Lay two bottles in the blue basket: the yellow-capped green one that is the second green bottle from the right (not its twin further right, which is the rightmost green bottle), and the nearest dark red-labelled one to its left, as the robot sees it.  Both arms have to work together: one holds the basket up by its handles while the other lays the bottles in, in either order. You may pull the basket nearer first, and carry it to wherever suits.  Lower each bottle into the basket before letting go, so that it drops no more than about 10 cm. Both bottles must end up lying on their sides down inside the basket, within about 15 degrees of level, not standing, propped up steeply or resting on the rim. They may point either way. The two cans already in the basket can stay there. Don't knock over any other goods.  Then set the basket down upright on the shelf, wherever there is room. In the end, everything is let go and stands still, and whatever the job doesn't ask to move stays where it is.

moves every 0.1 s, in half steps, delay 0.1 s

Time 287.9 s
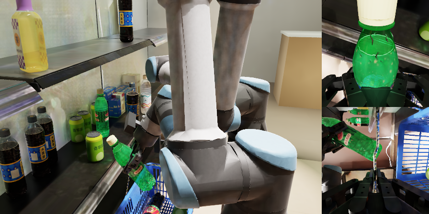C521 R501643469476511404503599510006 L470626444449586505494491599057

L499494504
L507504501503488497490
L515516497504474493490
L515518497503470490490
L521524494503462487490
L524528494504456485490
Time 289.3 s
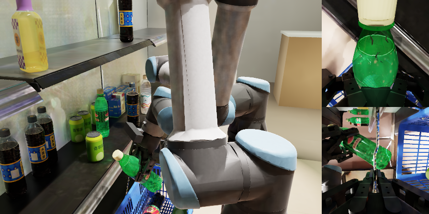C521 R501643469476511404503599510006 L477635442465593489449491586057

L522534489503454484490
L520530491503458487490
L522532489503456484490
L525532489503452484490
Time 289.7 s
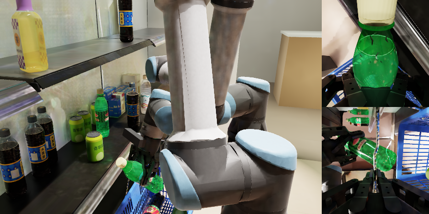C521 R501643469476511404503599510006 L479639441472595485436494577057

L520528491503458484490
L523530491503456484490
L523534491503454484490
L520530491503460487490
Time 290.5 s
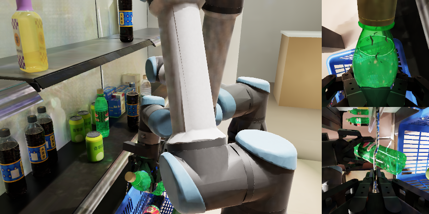C521 R501643469476511404503599510006 L485646439490598481413501550057

L521536509513470485490
L521538515516472484490
L517532514513478487490
L517532517515480489490
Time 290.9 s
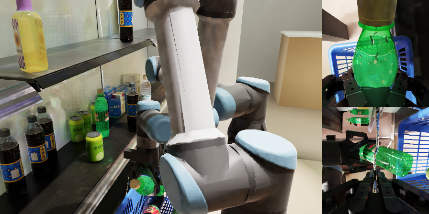C521 R501643469476511404503599510006 L488650440499599485408505538057

L516532518516484490490
L516534521519484490490
L518536522519484490490
L518536525522486489490
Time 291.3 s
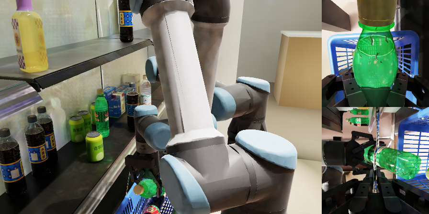C521 R501643469476511404503599510006 L490655443505600493405507531057

L517536527522488489490
L517536527522490489490
L515536528523492491490
L517534527522494492490
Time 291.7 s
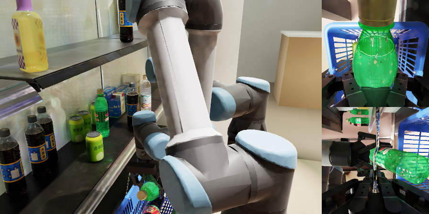C521 R501643469476511404503599510006 L492659446509600502404508527057

L515534528522494492490
L515534528522496492490
L514534530522496492490
L514534530524496494490
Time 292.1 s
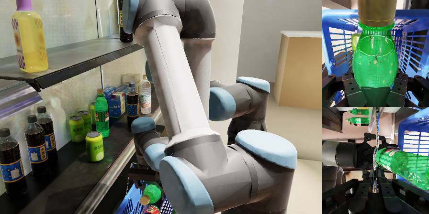C521 R501643469476511404503599510006 L494663449512599510404509526057

L514534533524496494490
L513530529521498494490
L513530529522498495490
L513530529522498495490
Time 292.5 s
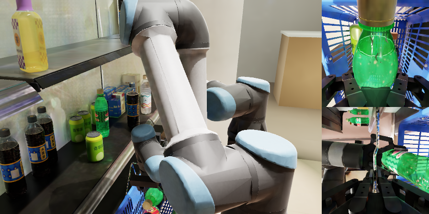C521 R501643469476511404503599510006 L496667453514597520404509526057

L513532531524498494490
L513532531524498494490
L513532534525498492490
L511528530521498494490
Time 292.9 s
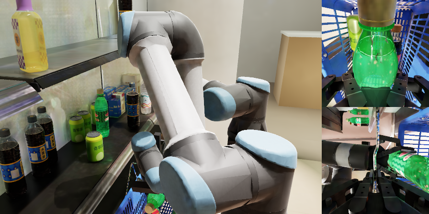C521 R501643469476511404503599510006 L498671457517594529404509526057

L510530529519498495490
L510532526517498496490
L508534528515498497490
L510536529514498496490
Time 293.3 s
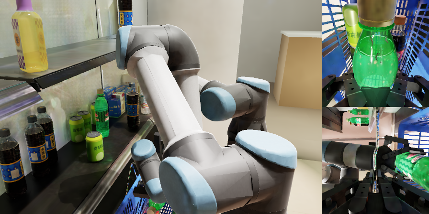C521 R501643469476511404503599510006 L499675461518591537404509526057

L510538529514498496490
L511538530514498496490
L510534526513498497490
L509534523510500498490
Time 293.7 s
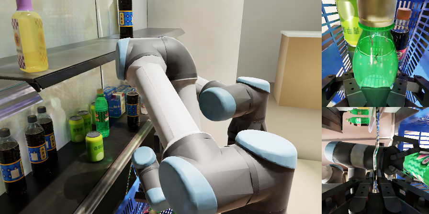C521 R501643469476511404503599510006 L500679464519589542404509525057

L508536522507500498490
L506538524
L508540525
L508542525
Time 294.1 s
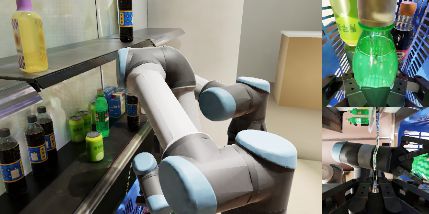C521 R501643469476511404503599510006 L500684467520588544404509525057

L508542525503500500490
L505544525
L505542525
L505536519
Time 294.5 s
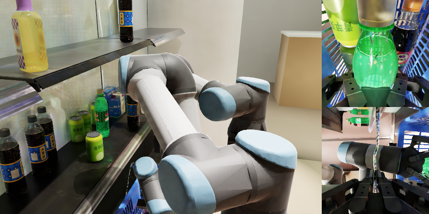C521 R501643469476511404503599510006 L501689470520587545404509525057

L504530514
L504522508503500500519
L502514504503500500519
L502508501503500500519
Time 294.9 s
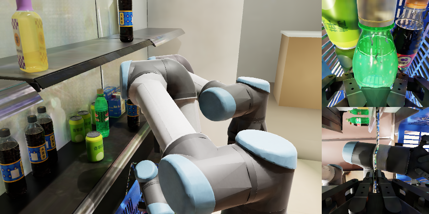C521 R501643469476511404503599510006 L501692471520587545404509525057

L502504501501500498519
L491460480497500500515
L482418456490502502500
L471378435485502503500
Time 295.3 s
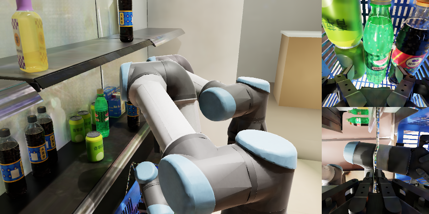C521 R501644470476511404503599510006 L501691470520587545404509525076

L466352419481502505500
L471378432486502504500
L471372429483502504500
L469366428483502504500
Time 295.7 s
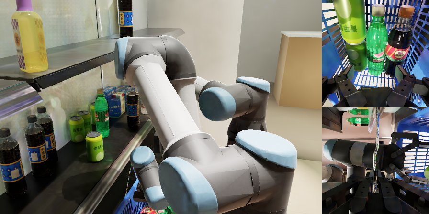C521 R501644469476511404503599510006 L497675462519590538404509526076

L467350424482502506500
L466334419481502505500
L473370436486500504500
L476364436485500503500
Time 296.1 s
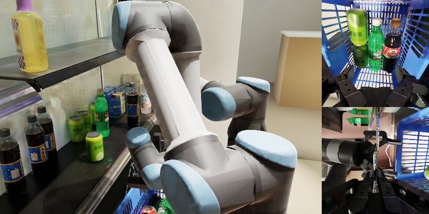C521 R501644469476511404503599510006 L494660455517593532404509526076

L474360434483500504500
L471344432482502506500
L469330428479502506500
L476366441483502504500
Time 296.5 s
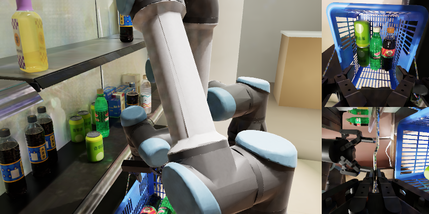C521 R501644469476511404503599510006 L490641447516596525404509526076

L485406456489500504500
L492446472493500502500
L497472485
L498486490
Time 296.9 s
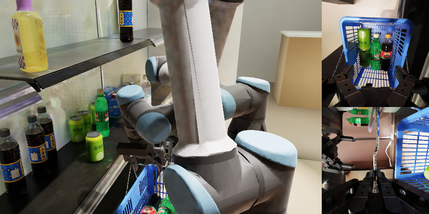C521 R501644469476511404503599510006 L488630442514597520404509526076

L499494494
L498496496
hold
hold
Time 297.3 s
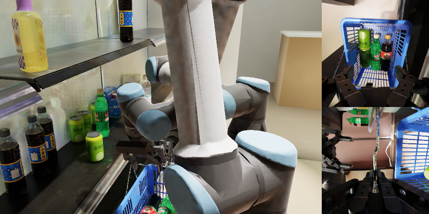C521 R501644470476511404503599510006 L488629442514597520404509525076

hold
R498496512500502500494
R500492544500506500494
R506486593500512500494
R518478650500518500494
R539468704500524500494
R568460741500528500494
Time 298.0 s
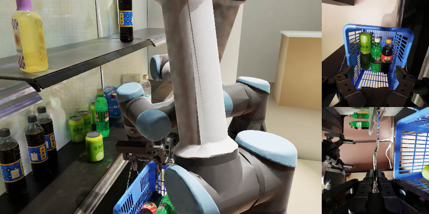C521 R502642481471511405504599510006 L488629441514597520404509525076

R561466696499522502494
R589460706499524502494
R614454704499526502494
R641448706499528502494
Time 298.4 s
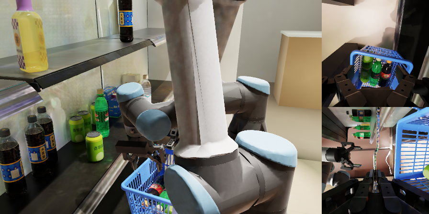C521 R509638504462510408505599509006 L488629441514597520404509525076

R620456659499522502494
R627456642499520502494
R619460614499518502494
R601468589499514502494
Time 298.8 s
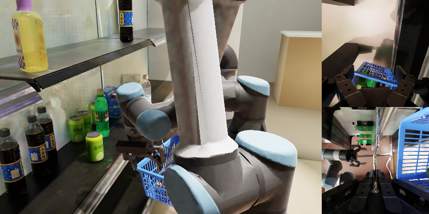C521 R524633525453509412505600508006 L488629441514597520404509525076

R573476563500510503494
R546484538500506503494
R526490522
R514492511
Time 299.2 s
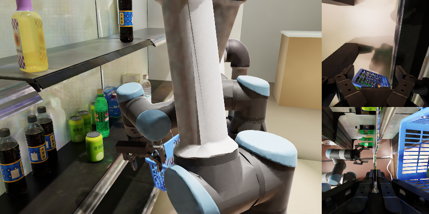C521 R533630533449509415505600507006 L488629441514597520404509525076

R508494506
R503496505
R502496504
R502496504
R502496504
R502482520500508500494
R505444566499528502494
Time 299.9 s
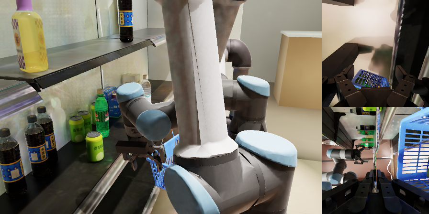C521 R534630534448509415505600507006 L488629441514597520404509525076

R512388632497558503494
R533326704496592505494
R532346680496582505494
R564306720498604506494
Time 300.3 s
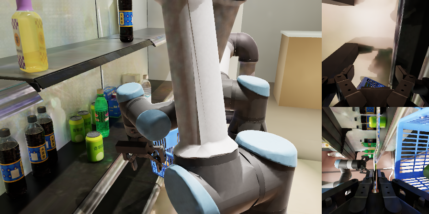C521 R536619547432507427505600506006 L488629441514597520404509525076

R558352665498578506494
R596316697498598506494
R580358647499574504494
R620326672498592506494
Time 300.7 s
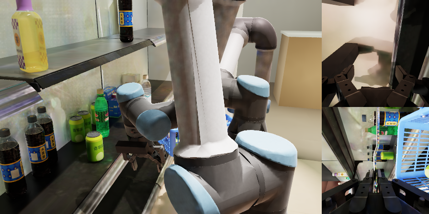C521 R544596573408505461504600503006 L488629441514597520404509525076

R597368627497570503494
R627348639497582503494
R637350629497582503494
R628368609497572503494
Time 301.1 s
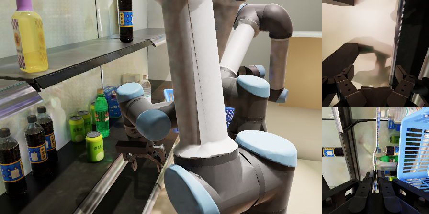C521 R556581588401503489503600501006 L488629441514597520404509525076

R597404578499554502494
R563440547499534502494
R533468522500518500494
R515486510500510500494
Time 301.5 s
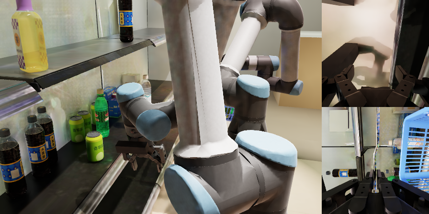C521 R568568599401502514502600499006 L488629441514597520404509525076

R507494504
R503498503
R502498501
R501500506
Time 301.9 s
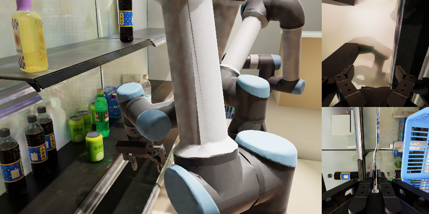C521 R570567600401501516501600499006 L488629441514597520404509525076

R500500518501502498494
R499500538500506500494
R499502567500510500494
R498504597502516501494
R496506627502520501494
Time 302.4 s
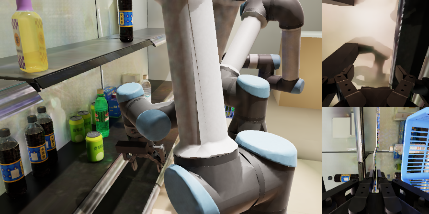C521 R570566604402501519501600499006 L488629441514597520404509525076

R493508655502526501494
R487510682502530501494
R481510705502534501494
R474510725500536500494
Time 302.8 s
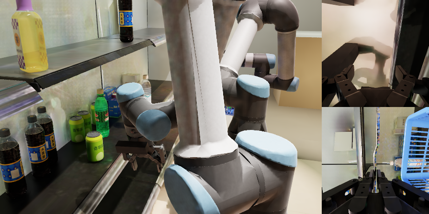C521 R569567624405500530500600499006 L488629441514597520404509525076

R466510742500540500494
R455510754500542500494
R443508762500546500494
R452506702502536501494
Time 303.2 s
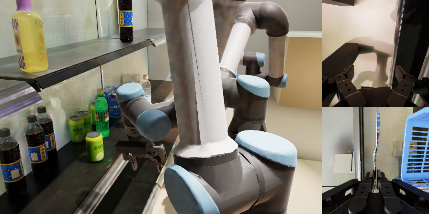C521 R565568653411500545499600499006 L488629441514597520404509525076

R442506704500536500494
R433506707501538498494
R417506722501542498494
R404504732501548498494
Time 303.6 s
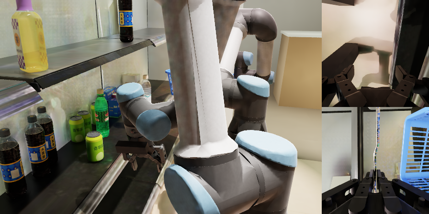C521 R558569679419500559499600497006 L488629441514597520404509525076

R389502730501550498494
R377500720501552498494
R370498704503550497494
R362494685503550497494
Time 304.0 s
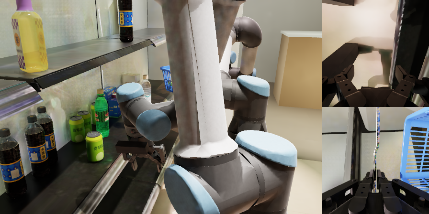C521 R547571703431502573498600496006 L488629441514597520404509525076

R359492661503550497494
R357488638504548495494
R357484616505546497494
R360482594505544497494
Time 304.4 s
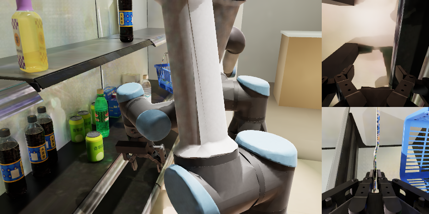C521 R528572726450505587499600494006 L488629441514597520404509525076

R366478574505542497494
R374476554505538497494
R384474536505536497494
R396472522507532498494
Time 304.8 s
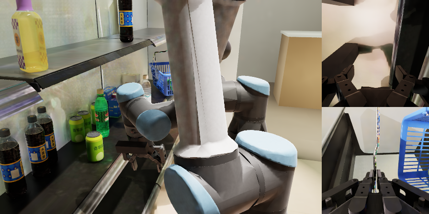C521 R515573735464506593500600493006 L488629441514597520404509525076

R409470513507528498494
R422470506507522498494
R438468500508518499494
R456468497508512499494
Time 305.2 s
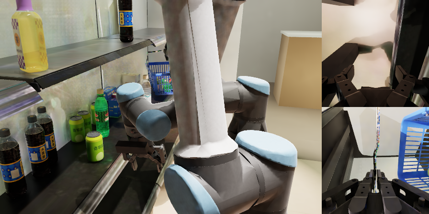C521 R503574737476507597501600493006 L488629441514597520404509525076

R471468497508508499494
R483468496509504502494
R490468497509502502494
R495468496509502502494
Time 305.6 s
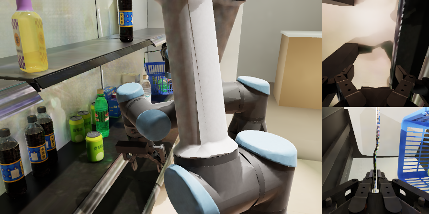C521 R499574738480508598502600493006 L488629441514597520404509525076

R497468497509500502494
R498468496509500502494
R498468496509500502494
R498468496509500502494
R498468496509500502494
R498480496507500501494
R498492496506500502494
R498504496
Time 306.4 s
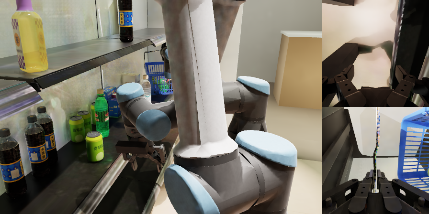C521 R499574737480507598501600493006 L488629441514597520404509525076

R498516496504500501494
R500524497502500501494
R498526499
R498528499
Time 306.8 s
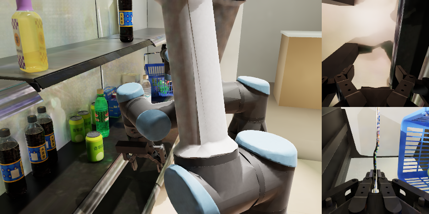C521 R499578737480508598502600492006 L488629441514597520404509525076

R498520499502500501494
R498516499
R498518499
R497520497500500500540
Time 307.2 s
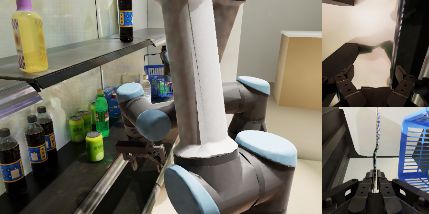C521 R499579737480507598501600493006 L488629441514597520404509525076

R497520497500500500540
R497520497500500500540
R497520497500500500540
R499520486500500500540
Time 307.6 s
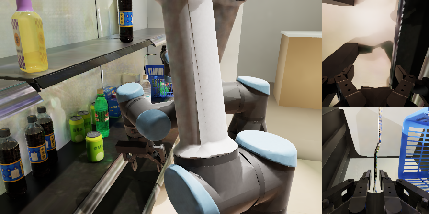C521 R499579737480507598501600493024 L488629441514597520404509525076

R503518474500500500529
R507518464497500500515
R507514457498500499514
R508510452500500500505
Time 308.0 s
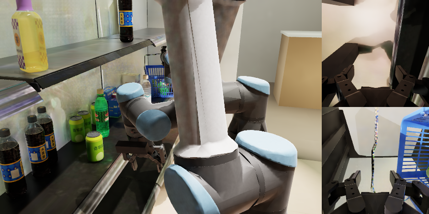C521 R499580735480507598501600493057 L488629441514597520404509525076

R508508450
R509506448
R508504450
R508504460
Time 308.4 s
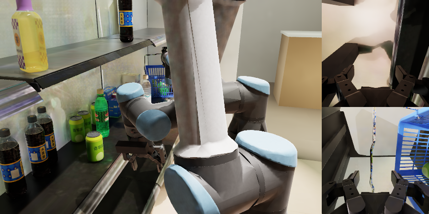C521 R500581730480507598501600493060 L488629441514597520404509525076

R512478432
R519452402
R516454412
R513464431
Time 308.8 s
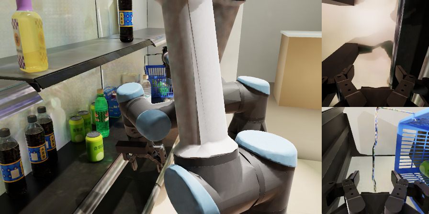C521 R502579722480507598501600494060 L488629441514597520404509525076

R507480457
R504492477
R500498487
R501502493
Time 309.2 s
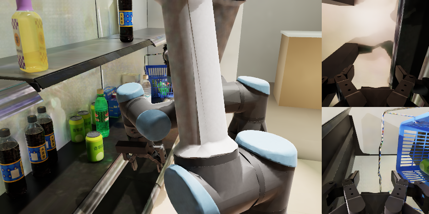C521 R503575716480507598501600494060 L488629441514597520404509525076

R499504494
R500504497
R500504497
R500504497
R500504497
R500504497
R500504497
R500504497
R500504497
hold
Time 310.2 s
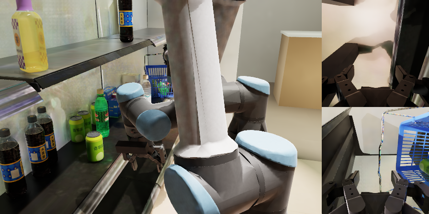C521 R503575715480507598501600493060 L488629441514597520404509525076

hold
hold
hold
hold
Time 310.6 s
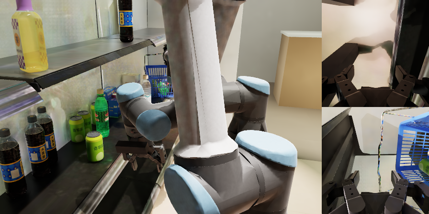C521 R503575715480507598501600493060 L488629441514597520404509525076

hold
hold
hold
hold
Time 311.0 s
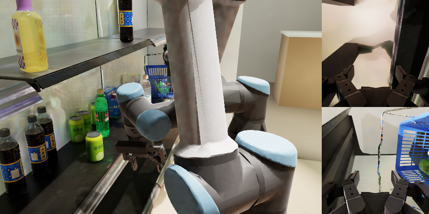C521 R503575715480507598501600493060 L488629441514597520404509525076

hold
hold
hold
hold
